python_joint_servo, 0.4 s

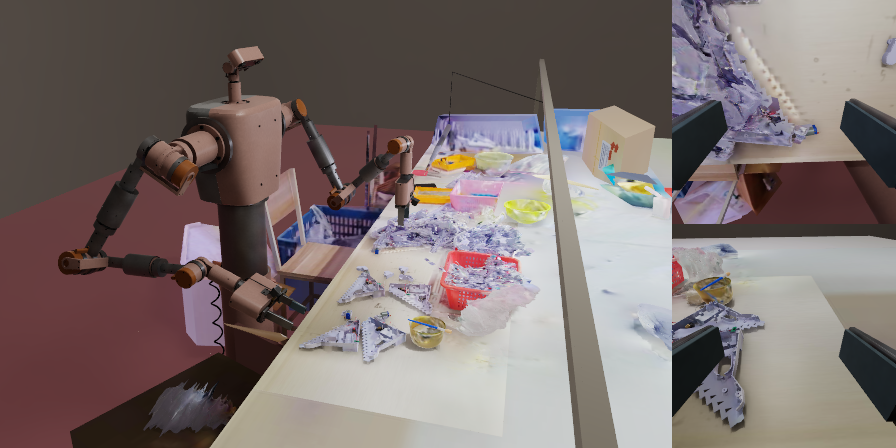R joints 60 -75 -80 -121 20 24 0, 369 -410 132, 94 0 -35, -1 -100 -1, 78. L joints -115 -85 103 -109 -14 132 -19, 456 417 138, 0 0 -100, 1 -100 0, 78. Camera 942 -1679 895, -32 88 -34, 94 34 0
right.servo_j([1.048, -1.301, -1.389, -2.120, 0.341, 0.416, -0.005])
right.gripper.move(0.078)
left.servo_j([-2.012, -1.478, 1.793, -1.901, -0.237, 2.312, -0.338])
left.gripper.move(0.078)

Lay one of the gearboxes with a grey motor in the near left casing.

right.servo_j([1.051, -1.295, -1.387, -2.117, 0.345, 0.417, -0.003])
left.servo_j([-1.980, -1.448, 1.844, -1.937, -0.260, 2.282, -0.223])
